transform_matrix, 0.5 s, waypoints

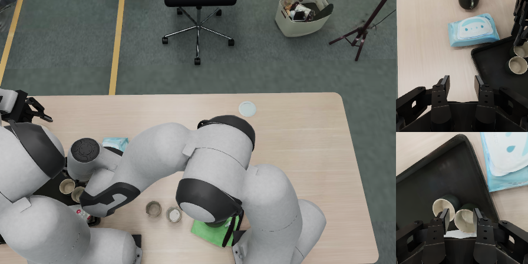R 244 364 110, 1 36 -93, -25 -90 -35, 35. L 410 472 208, -4 -47 -88, -98 18 -6, 38. Camera -29 -23 1151, 39 -3 -92, -4 -100 1
right matrix: 0.968 -0.251 0.008 0.244 -0.237 -0.904 0.355 0.364 -0.082 -0.346 -0.935 0.110; gripper: 0.035
left matrix: -0.189 -0.981 -0.038 0.410 -0.864 0.185 -0.468 0.472 0.466 -0.056 -0.883 0.208; gripper: 0.038

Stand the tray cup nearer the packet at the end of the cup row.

right matrix: 0.585 0.811 0.006 0.243 0.757 -0.549 0.355 0.362 0.291 -0.203 -0.935 0.108
left matrix: -0.189 -0.981 -0.038 0.410 -0.865 0.185 -0.467 0.472 0.465 -0.056 -0.883 0.208
